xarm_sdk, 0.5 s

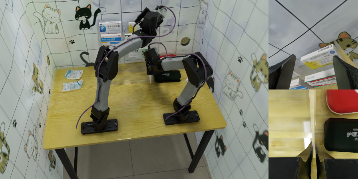R 318 -108 87, 76 -3 -65, -3 -100 1, 4. L 446 -77 376, 99 -10 -2, -9 -79 -61, 72. Camera -692 134 1069, 66 -9 -74, -13 -99 0
right.set_servo_cartesian([318.0, -108.5, 86.8, 179.1, -49.6, -0.8])
right.set_gripper_position(41)
left.set_servo_cartesian([446.2, -76.5, 375.6, -91.9, -52.4, -94.2])
left.set_gripper_position(705)

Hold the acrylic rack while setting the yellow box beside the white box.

right.set_servo_cartesian([318.5, -108.0, 87.4, 179.7, -50.0, -1.1])
right.set_gripper_position(472)
left.set_servo_cartesian([408.4, -69.0, 387.5, -92.6, -51.1, -92.2])
left.set_gripper_position(703)
